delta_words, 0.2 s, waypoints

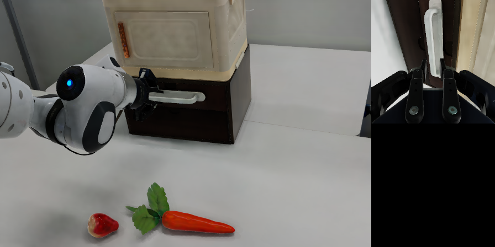R -141 550 979, 38 56 74, 25 -83 50, 27. Camera 751, -7 55 83, 99 12 0

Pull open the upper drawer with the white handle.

R right 14 down 25 away 26 tipnear 1 open 9
